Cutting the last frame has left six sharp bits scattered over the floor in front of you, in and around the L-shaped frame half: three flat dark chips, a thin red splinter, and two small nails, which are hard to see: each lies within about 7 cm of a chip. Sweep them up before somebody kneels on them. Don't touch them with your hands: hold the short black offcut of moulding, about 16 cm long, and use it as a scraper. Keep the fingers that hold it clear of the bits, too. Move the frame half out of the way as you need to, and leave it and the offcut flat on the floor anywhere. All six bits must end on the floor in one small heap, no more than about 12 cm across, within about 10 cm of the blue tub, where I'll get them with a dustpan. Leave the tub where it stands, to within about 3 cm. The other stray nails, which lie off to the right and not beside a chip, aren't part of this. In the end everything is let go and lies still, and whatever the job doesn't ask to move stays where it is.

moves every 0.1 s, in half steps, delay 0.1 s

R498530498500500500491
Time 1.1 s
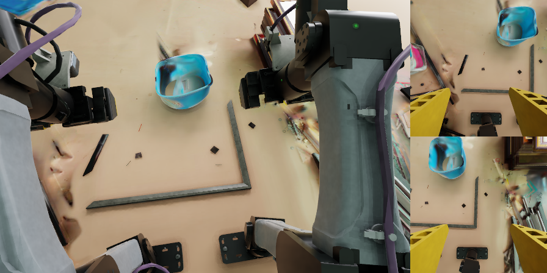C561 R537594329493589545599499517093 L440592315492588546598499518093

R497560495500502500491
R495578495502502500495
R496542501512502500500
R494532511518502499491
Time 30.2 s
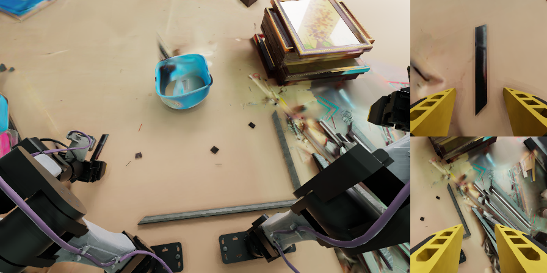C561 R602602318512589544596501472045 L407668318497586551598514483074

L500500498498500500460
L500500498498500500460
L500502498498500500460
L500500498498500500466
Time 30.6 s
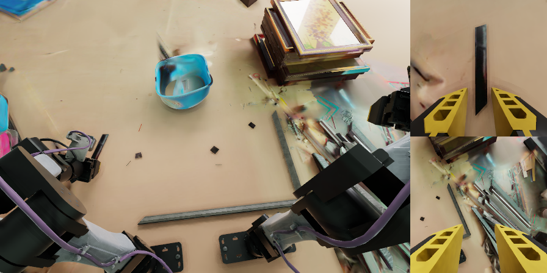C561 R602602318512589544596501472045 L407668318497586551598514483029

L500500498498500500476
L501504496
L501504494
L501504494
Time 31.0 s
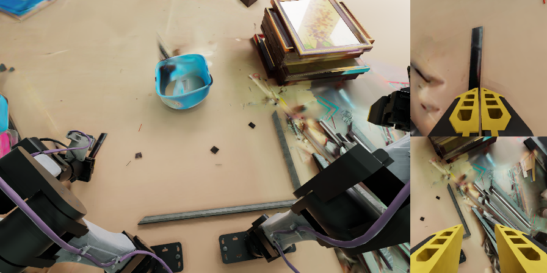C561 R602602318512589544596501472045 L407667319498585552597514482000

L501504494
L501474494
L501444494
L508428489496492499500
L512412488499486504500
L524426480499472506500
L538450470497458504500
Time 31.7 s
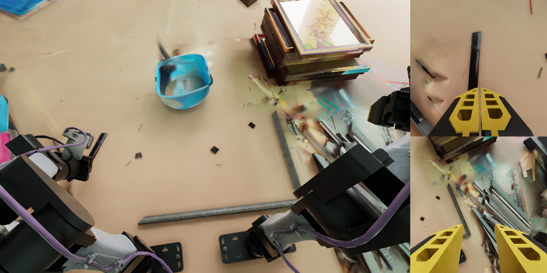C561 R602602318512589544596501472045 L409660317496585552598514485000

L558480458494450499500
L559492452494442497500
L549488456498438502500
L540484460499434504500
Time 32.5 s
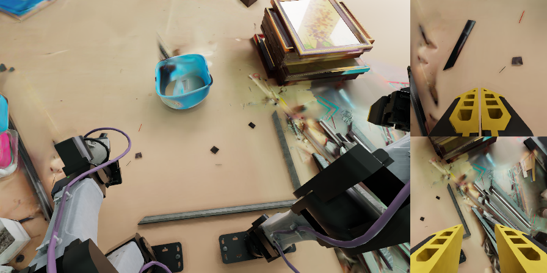C561 R602602318512589544596501472045 L429656307476586544595513527000

L539494440497426506500
L538496436497426506500
L530500434497424508500
L524502435499424508500
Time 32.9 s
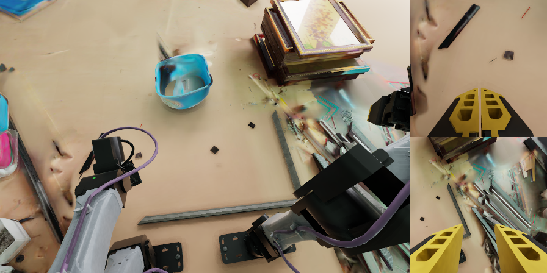C561 R602602318512589544596501472045 L440657302467588535586512550000

L509512449500438510500
L499524461500454510500
L489532474500470512500
L487530483502480513500
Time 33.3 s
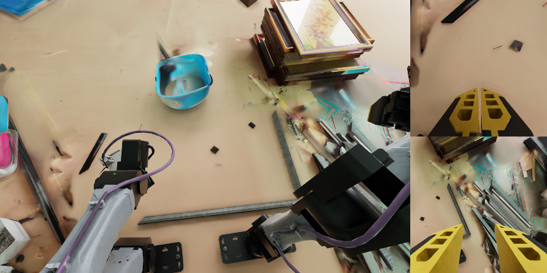C561 R602602318512589544596501472045 L445661296461589524573514567000

L489520502508486512500
L489510514510490512500
L491504519512492512500
L491502517510494512500
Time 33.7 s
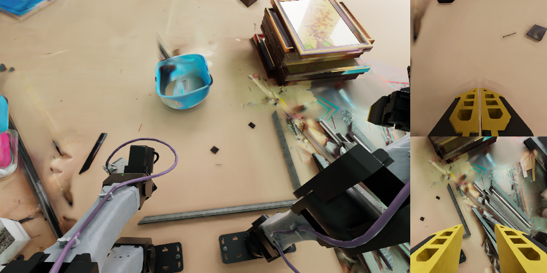C561 R602602318512589544596501472045 L445667294460589520570516570000

L491502515510494512500
L491502515508494512500
L492502513508494512500
L490498510508494512500
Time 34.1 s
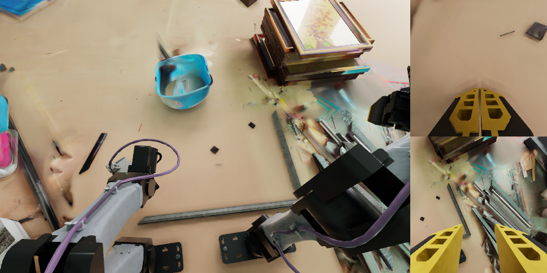C561 R602602318512589544596501472045 L446669296459589521569515571000

L491496506506494509500
L492496501504496509500
L492498499503496509500
L492498497503496509500
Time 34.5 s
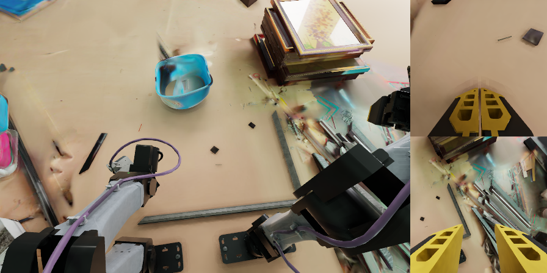C561 R602602318512589544596501472045 L446669297458588523568515571000

L492496497503496509500
L492498497501496506500
L492498497501496506500
L492496497501498506500
L484462497501498506514
L476428500501498506512
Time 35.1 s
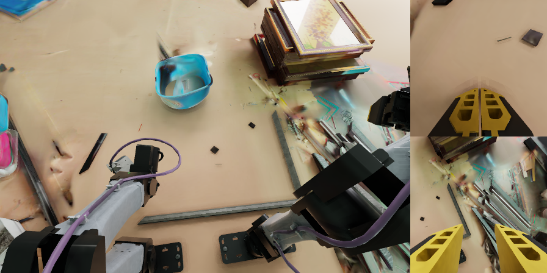C561 R602602318512589544596501472045 L446669298457587523568515572002

L464412508503504507518
L454406518503512507509
L450434515495530505513
L453456514491546503508
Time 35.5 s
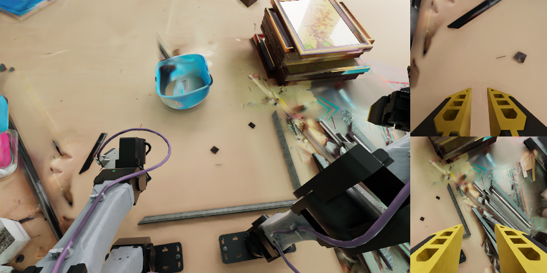C561 R602602318512589544596501472045 L440659300457586527569511572023

L453468524494558501512
L454468539498564502508
L451462556506568503511
L449458568509570504508
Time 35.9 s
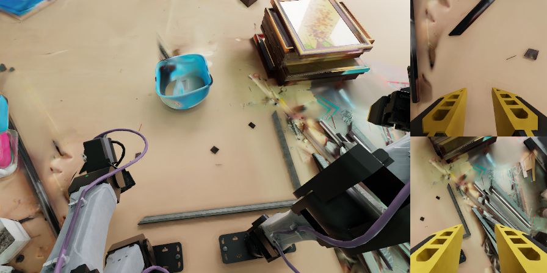C561 R602602318512589544596501472045 L433659298467590527582513556038

L447460570511570504512
L447460570514572502508
L447462568514572502511
L446462563513570504508
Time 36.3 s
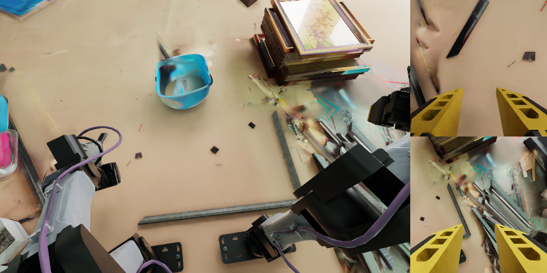C561 R602602318512589544596501472045 L424658304480592534595509531053

L451466558513570504512
L456468553511568504508
L464474544508568501511
L471480535504566499508
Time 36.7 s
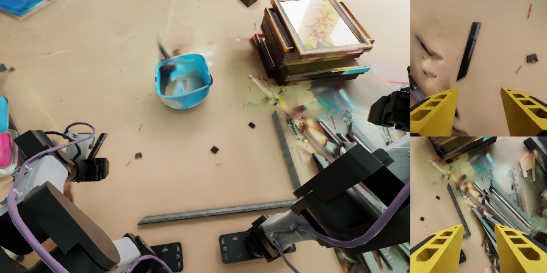C561 R602602318512589544596501472045 L415656311492590542600508502068

L477494526502548498500
L482502519502532498500
L489506514503518496500
L487504514502510498500
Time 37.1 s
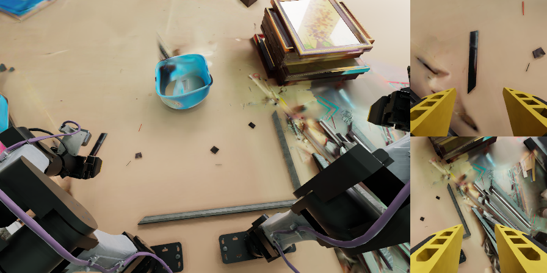C561 R602602318512589544596501472045 L409657315502590544598508480074

L483498515502506498500
L481494517
L480492519
L481492517
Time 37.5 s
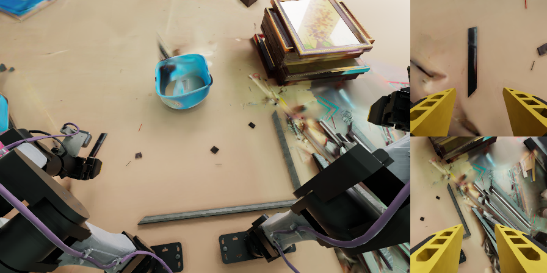C561 R602602318512589544596501472045 L408660316505590543597506477074

L481492517
L479490516
L483486515506500503500
L485484516505500505500
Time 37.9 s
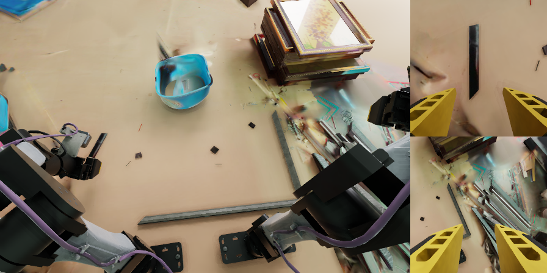C561 R602602318512589544596501472045 L407662316506591542597504477074

L487482516505502505500
L487482516506502503500
L487482514506502503500
L487482514506500503500
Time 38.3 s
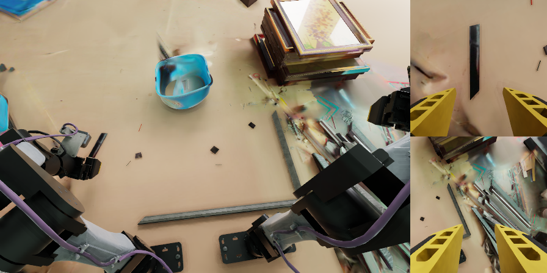C561 R602602318512589544596501472045 L407662316506591542597505477074

L487484514506500503500
L487484514506500503500
L487484514506500503500
L487484514
L487484514
L490484512
L493490507
L498496502
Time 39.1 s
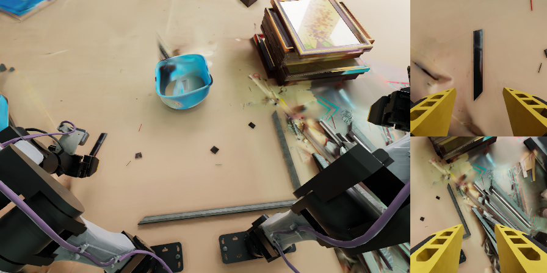C561 R602602318512589544596501472045 L405660318504590544597507477074

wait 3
L500504502
L499510504
L499512504
L501516504
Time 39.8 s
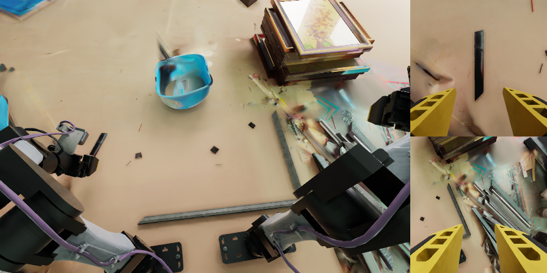C561 R602602318512589544596501472045 L405661318504590544597507477074

L501518504
L504518503
L506520503
L508522503
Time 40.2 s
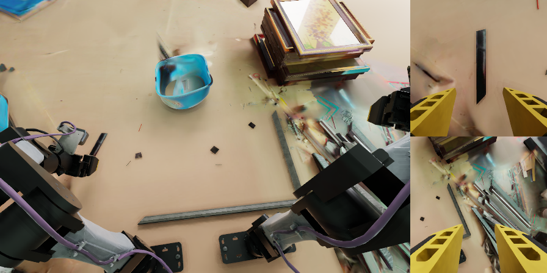C561 R602602318512589544596501472045 L404662319504589545597508477074

L510524502
L510526500
L511528498
L513528496
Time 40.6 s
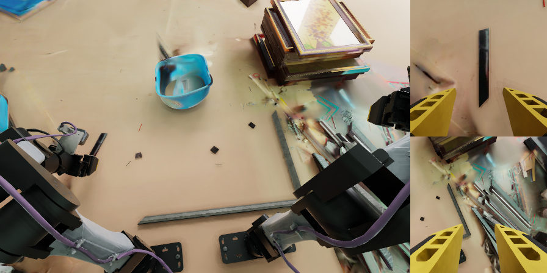C561 R602602318512589544596501472045 L403664320503589546597509477074

L515530495
L518532491497502495500
L518532491495500495500
L520532489495500495500
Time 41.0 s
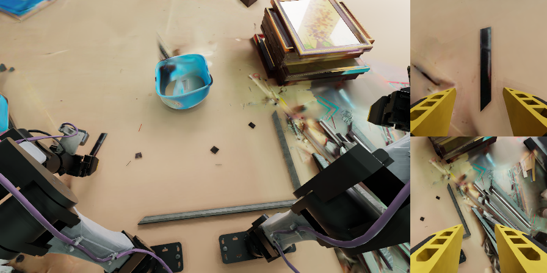C561 R602602318512589544596501472045 L402666321503589546597509477074

L520532491495500495500
L518532489
L518534489
L520534489
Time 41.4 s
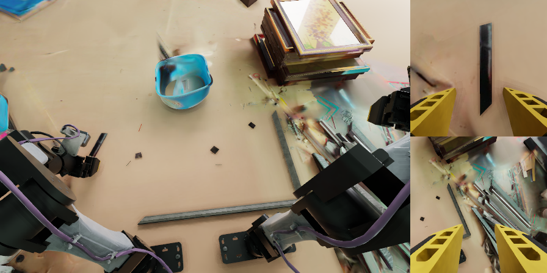C561 R602602318512589544596501472045 L402668321503589546597509477074

L520532489
L500500500500500500500
L500500500
hold
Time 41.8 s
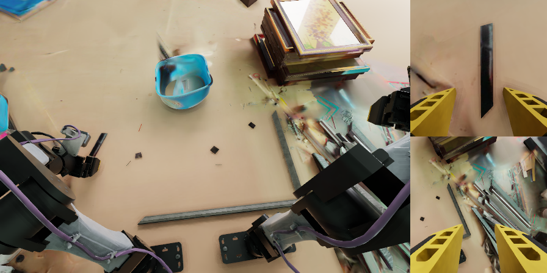C561 R602602318512589544596501472045 L402668321502588547597510477074

L504502501
L504502501
L506502499
L509504497498500500482
L513506494498500500482
L518508493498500498472
